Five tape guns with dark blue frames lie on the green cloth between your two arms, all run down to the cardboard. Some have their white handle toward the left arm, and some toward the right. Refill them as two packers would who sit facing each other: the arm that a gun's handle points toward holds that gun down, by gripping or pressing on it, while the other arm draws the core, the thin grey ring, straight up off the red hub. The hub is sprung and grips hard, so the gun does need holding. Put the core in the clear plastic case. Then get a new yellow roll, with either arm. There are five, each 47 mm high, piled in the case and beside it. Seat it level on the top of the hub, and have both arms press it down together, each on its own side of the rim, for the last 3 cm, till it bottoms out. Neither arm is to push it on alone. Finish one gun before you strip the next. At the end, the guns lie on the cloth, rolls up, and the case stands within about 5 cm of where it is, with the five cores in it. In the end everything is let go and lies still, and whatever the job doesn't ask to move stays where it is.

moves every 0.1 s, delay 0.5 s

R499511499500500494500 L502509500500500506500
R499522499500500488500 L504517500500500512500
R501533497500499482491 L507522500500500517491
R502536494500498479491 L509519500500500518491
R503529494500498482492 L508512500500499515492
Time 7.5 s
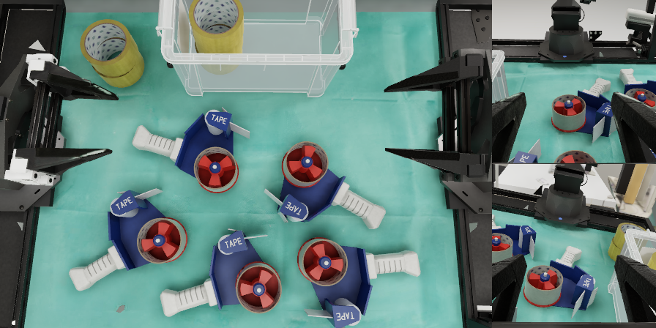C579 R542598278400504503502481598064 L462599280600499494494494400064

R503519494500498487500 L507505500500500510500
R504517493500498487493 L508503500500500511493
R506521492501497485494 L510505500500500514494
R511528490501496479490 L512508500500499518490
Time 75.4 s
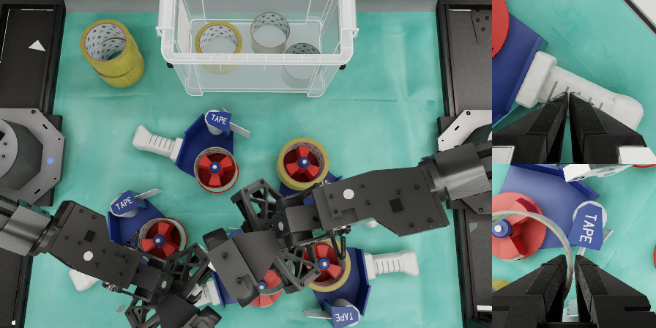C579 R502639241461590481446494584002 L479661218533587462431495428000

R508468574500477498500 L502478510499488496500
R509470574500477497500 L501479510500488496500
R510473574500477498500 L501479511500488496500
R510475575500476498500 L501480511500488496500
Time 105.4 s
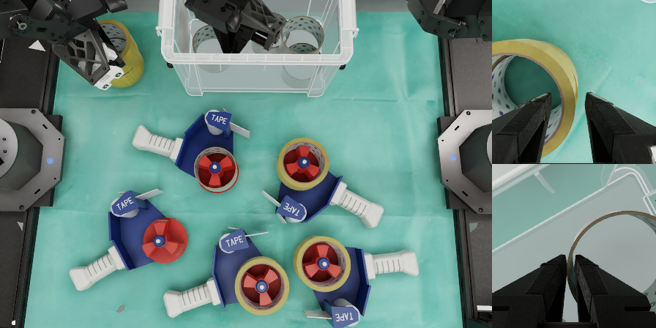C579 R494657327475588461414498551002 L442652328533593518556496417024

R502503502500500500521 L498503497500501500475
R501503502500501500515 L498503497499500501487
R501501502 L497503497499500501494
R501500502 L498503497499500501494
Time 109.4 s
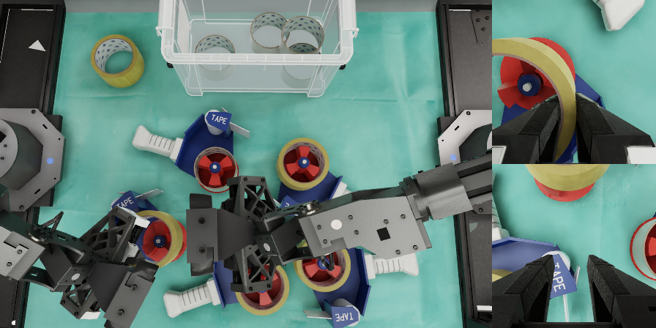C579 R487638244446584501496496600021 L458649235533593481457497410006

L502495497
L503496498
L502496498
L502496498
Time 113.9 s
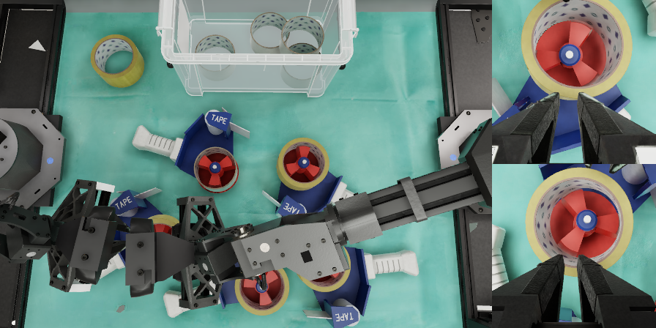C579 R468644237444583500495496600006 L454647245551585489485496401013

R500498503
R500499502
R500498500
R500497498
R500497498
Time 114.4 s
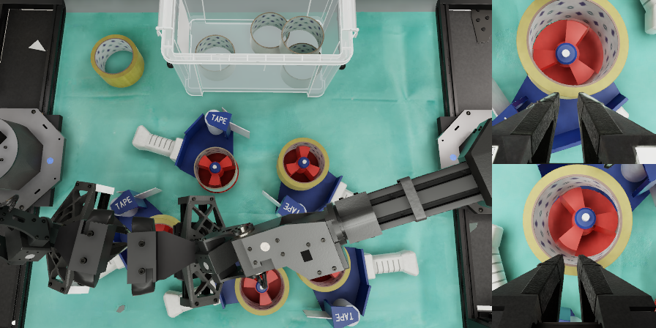C579 R468645238444583501495496600006 L453647245550586488484496401013

R500497499
R500497499
R500497499
R500497499
R500497499
R513497500 L504502493502505504500
R525496501500500499500 L507505486504511508500
R531495501 L512506479507516512509
R531496499 L515505474508519514509
R526498497 L516504474509518513511
R521500496 L515505476508517512506
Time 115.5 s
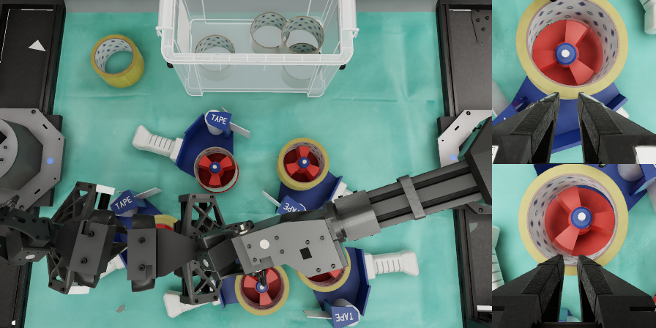C579 R469646239444583501496496600006 L453647244550586488483496402013

R514501497 L507513487506510508500
R508503498 L500522498503505505500
R504503497 L497523503501502502500
R503504497 L496521505
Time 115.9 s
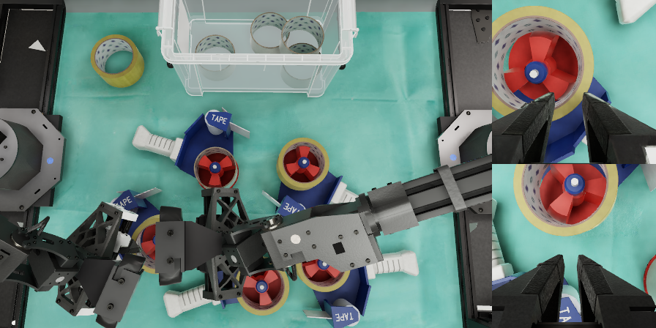C579 R478643241445583502497496600006 L456649236535593488461502408021

R502504497 L495519507
R502504496 L495518508
R501503497 L496511506500499501474
R500501497 L498504505500499501474
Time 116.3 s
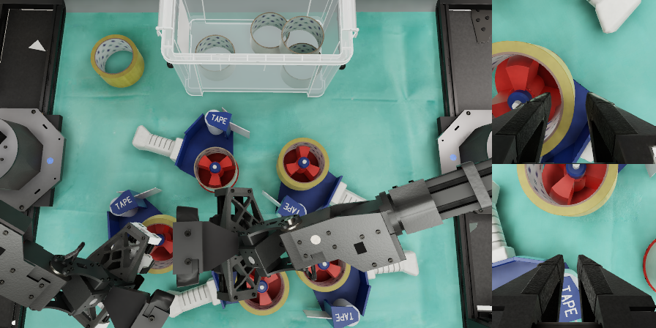C579 R482642241445583501497496600006 L459654232525596490450504414025

R500502498 L497493506494499496486
R499501499 L496484507488499491493
L497479508486499489494
R498500499500500500500 L498479508487498489494
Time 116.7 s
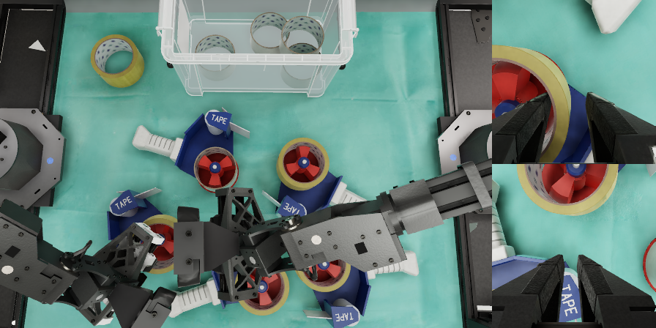C579 R482642241445583501497496600006 L458660232525596490448504415020

R498500499 L498488507492498493494
R498500499 L499494506496499497494
R498500499 L498498505
R498500499 L499498506
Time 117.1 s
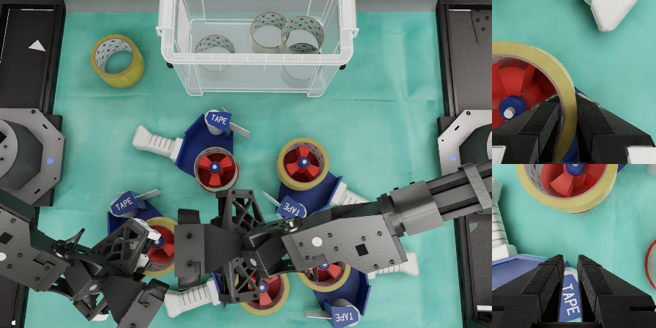C579 R482642240445583501496496600006 L458658232530594482448500414007

R498500499 L499498505
R498500499 L500498505
L500498504
R499502499 L499500503
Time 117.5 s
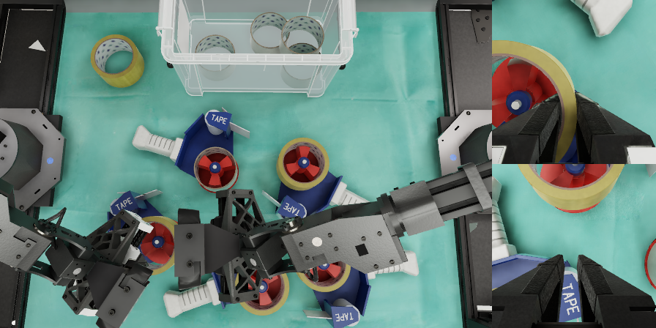C579 R482642240445583501496496600006 L458654232537589474448497414006

R500502499
R500503499
R500503500
hold
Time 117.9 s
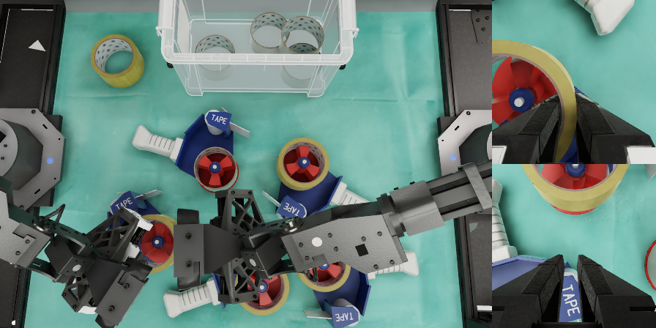C579 R482642240444583501496496600006 L458654233537589474449496414006

hold
hold
L499507499498500501495
L498514498497500502495
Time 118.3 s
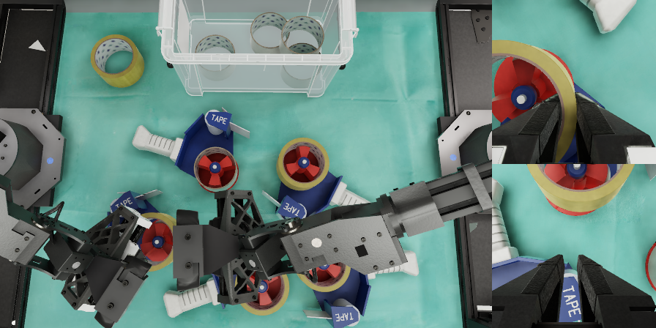C579 R482642240444583501496496600006 L457654234537589474449496414006

L499517498497499502495
L499517499
L499512500
L499507500
L499506501500500501516
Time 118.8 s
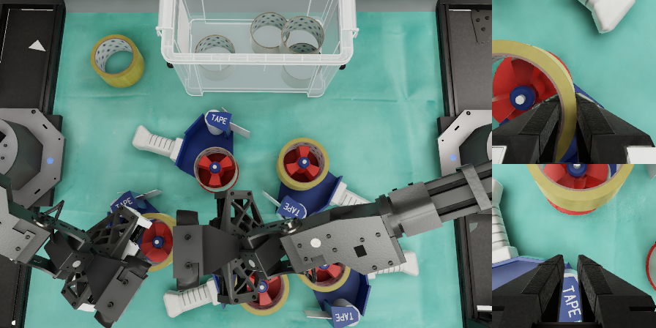C579 R482642240445583501496496600006 L457654234537589473449495414006

L499505501500500501516
L499505501501500501512
L499504500
L498504500
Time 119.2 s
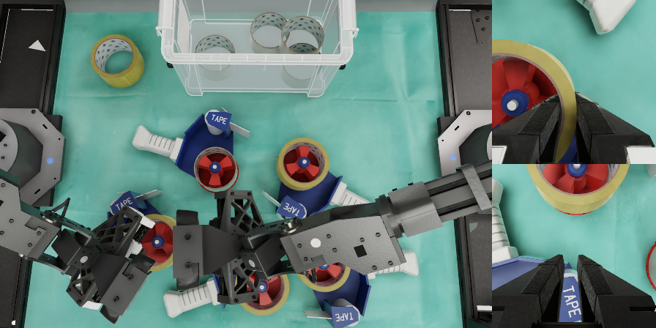C579 R482642240445583501496496600006 L457658233537588471449493414006

L499503499
hold
R499499500 L502482498499500499500
R499497500500500501500 L503462497498500497500
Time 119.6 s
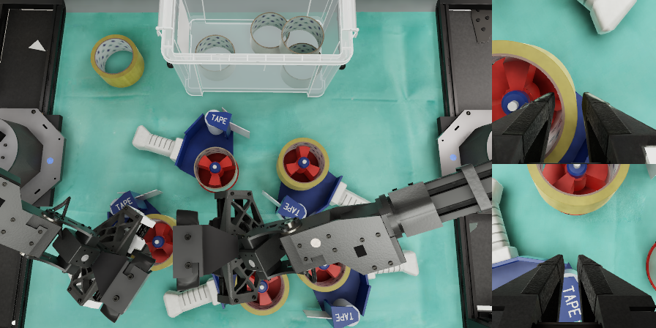C579 R482642240445583501496496600006 L457658233537588471449493414020

R494496500 L504449499497496496500
R490496499500502500500 L502447503497493495500
R480495499500506499506 L495462513499486495493
R471494500500509499506 L490474520501481495493
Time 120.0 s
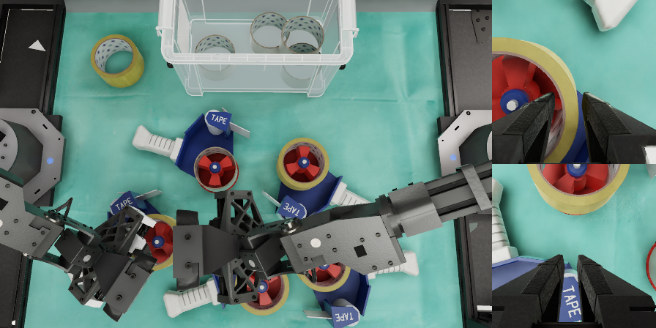C579 R482642240445583501496496600006 L457659234535589472449493414020

R468499499500509500505 L489489522502479495494
R470504499500508500500 L488500523503480495500
R480511500501505500500 L493510515503489496500
R490515501 L497515507502497498500
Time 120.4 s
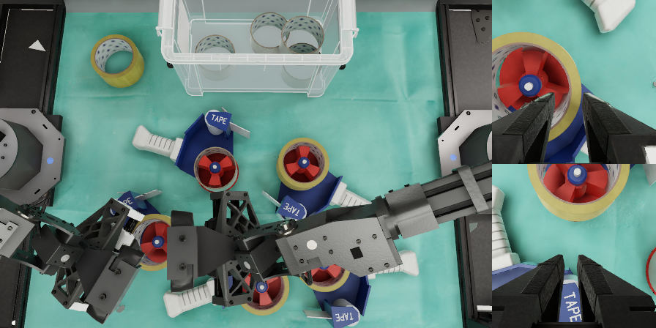C579 R479641239444583502498496600007 L456647236539588473457492410019

R496510501 L499511502
R498503500 L500506500
L500503500
L500502500
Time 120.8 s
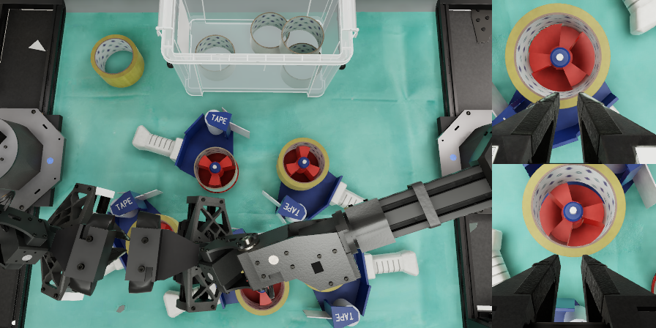C579 R469642239445583508508496600012 L453643243549586486482494402012

hold
hold
hold
hold
